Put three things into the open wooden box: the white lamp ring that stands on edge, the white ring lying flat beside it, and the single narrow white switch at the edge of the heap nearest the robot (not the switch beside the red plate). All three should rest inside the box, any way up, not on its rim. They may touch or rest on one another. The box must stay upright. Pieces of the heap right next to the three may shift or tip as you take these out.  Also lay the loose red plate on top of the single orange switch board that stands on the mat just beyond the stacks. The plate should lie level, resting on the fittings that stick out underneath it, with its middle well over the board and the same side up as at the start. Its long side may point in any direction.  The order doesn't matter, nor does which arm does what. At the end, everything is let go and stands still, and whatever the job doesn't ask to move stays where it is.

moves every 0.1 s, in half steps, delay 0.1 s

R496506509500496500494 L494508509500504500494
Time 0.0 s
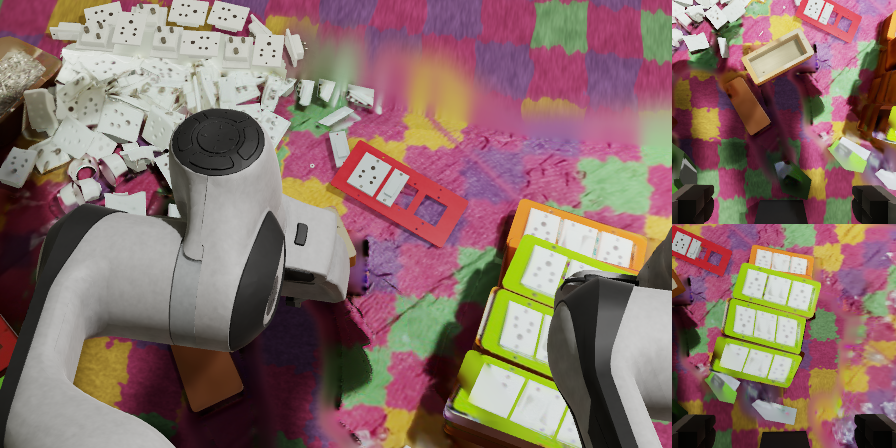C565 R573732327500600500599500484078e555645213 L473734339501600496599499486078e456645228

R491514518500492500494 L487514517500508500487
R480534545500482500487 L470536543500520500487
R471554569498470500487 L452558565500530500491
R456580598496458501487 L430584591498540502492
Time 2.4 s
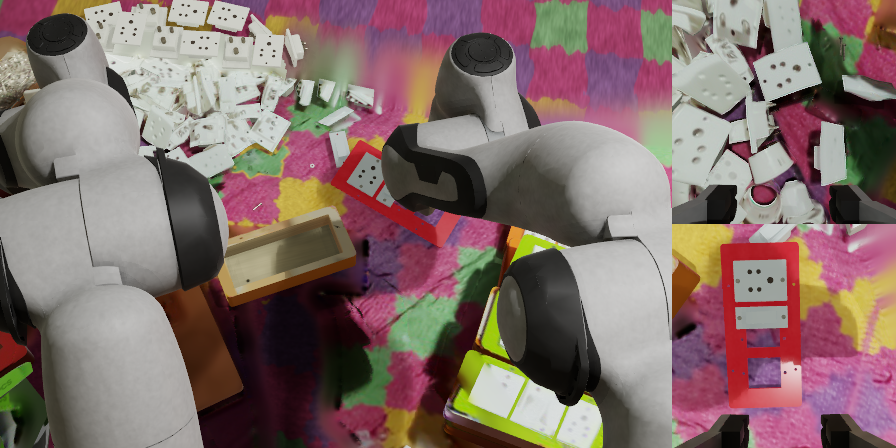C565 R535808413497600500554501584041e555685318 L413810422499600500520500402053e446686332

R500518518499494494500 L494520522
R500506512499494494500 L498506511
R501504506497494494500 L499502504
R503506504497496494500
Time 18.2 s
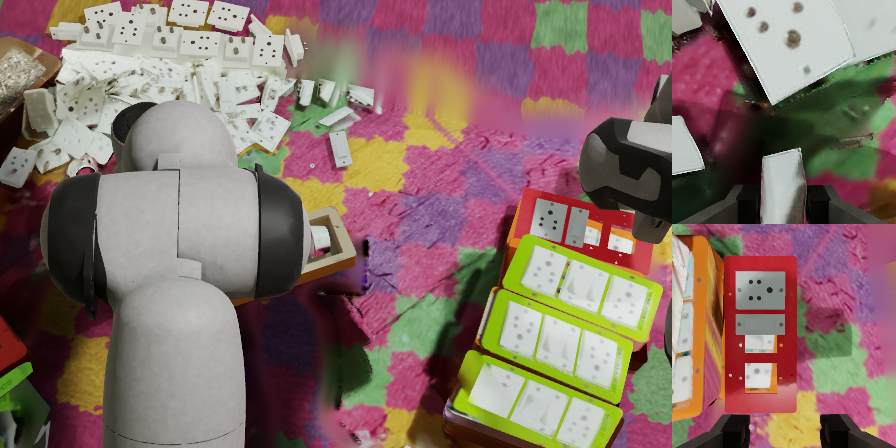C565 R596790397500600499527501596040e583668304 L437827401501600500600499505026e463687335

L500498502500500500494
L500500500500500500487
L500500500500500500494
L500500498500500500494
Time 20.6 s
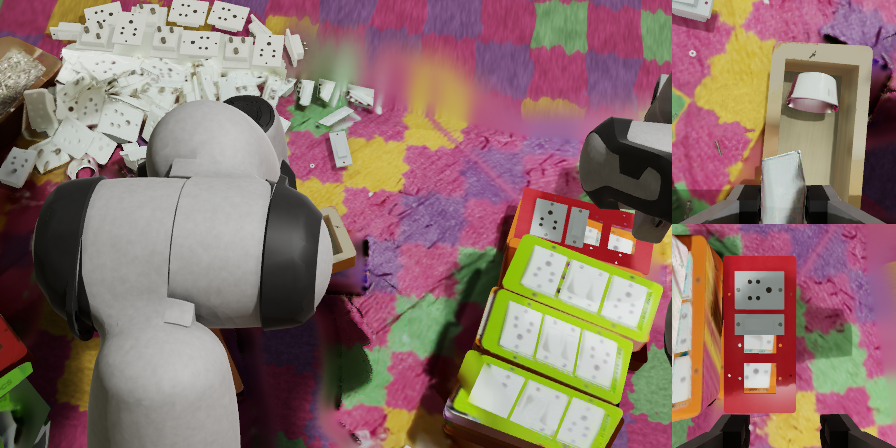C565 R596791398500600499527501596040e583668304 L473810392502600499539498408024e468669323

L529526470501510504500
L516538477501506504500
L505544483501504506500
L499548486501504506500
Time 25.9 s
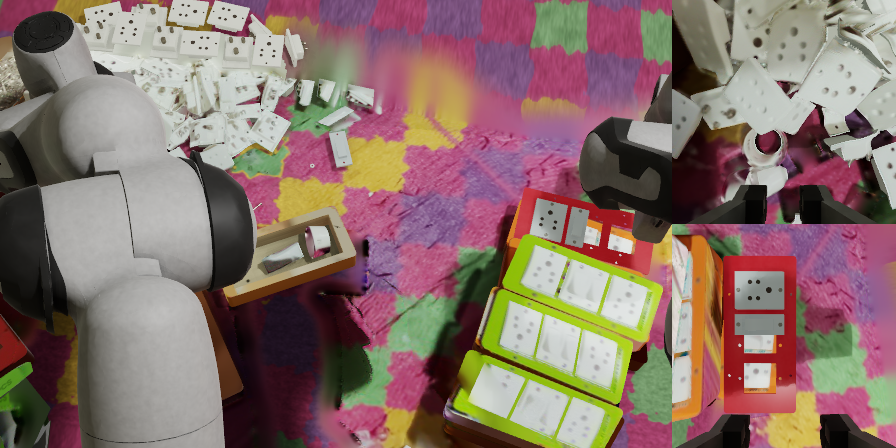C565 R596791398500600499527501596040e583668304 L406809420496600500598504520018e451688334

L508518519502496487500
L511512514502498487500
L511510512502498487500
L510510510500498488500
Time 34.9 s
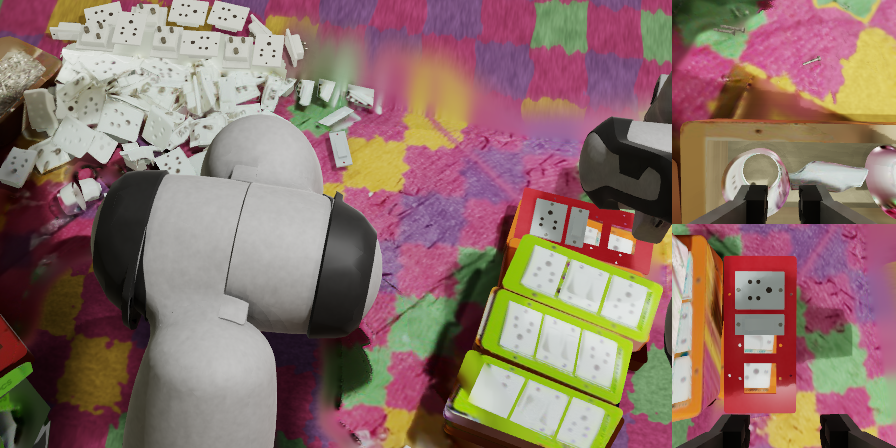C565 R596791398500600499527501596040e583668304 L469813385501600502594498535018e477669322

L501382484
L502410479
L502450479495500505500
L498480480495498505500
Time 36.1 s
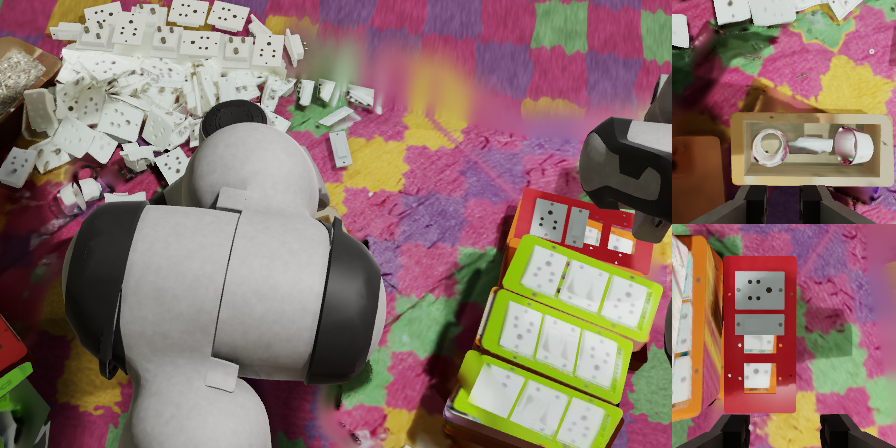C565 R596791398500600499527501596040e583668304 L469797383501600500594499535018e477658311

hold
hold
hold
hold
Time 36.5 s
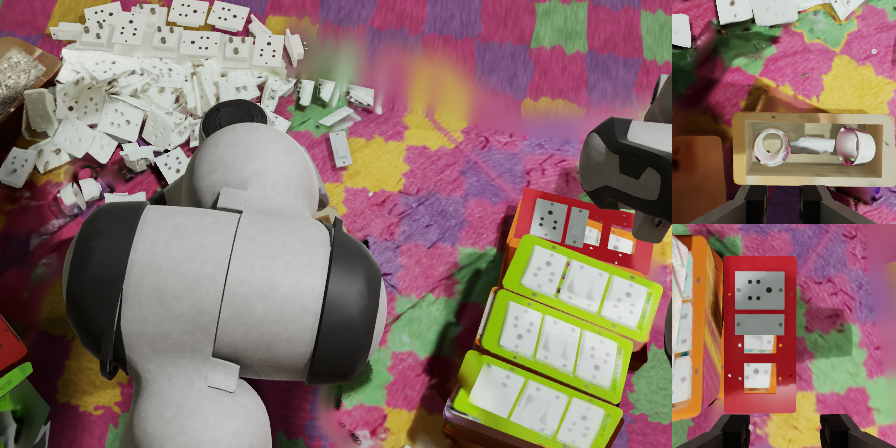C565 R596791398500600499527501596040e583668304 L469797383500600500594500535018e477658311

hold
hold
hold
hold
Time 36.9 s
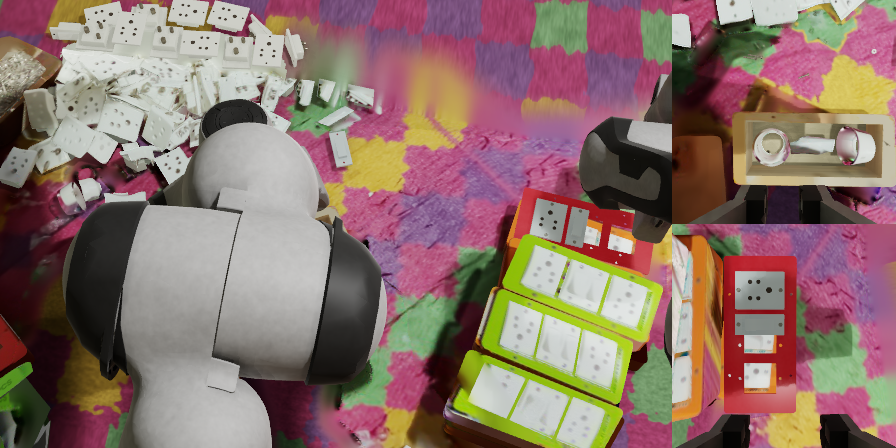C565 R596791398500600499527501596040e583668304 L469797383500600500594500535018e477658311

hold
hold
hold
hold
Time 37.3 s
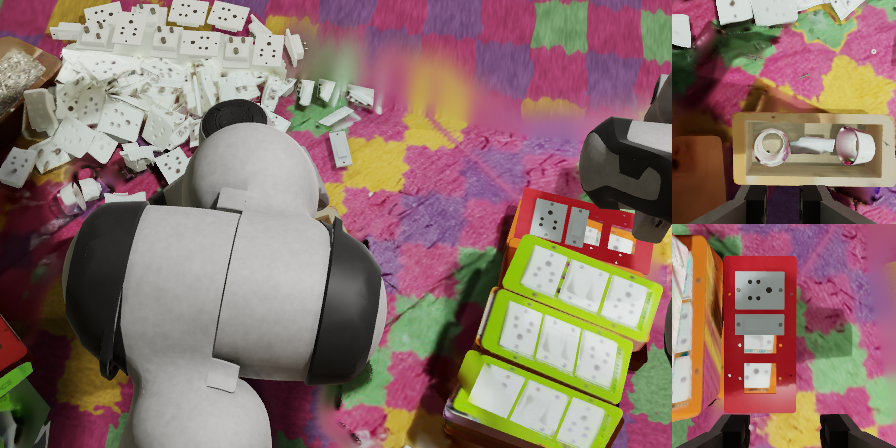C565 R596791398500600499527501596040e583668304 L469797383500600500594500535018e477658311

hold
hold
hold
hold
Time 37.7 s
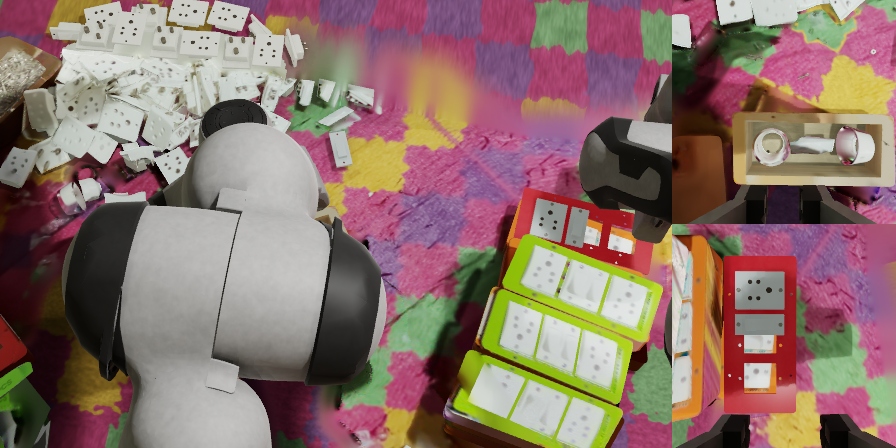C565 R596791398500600499527501596040e583668304 L469797383500600500594499535018e477658311

done
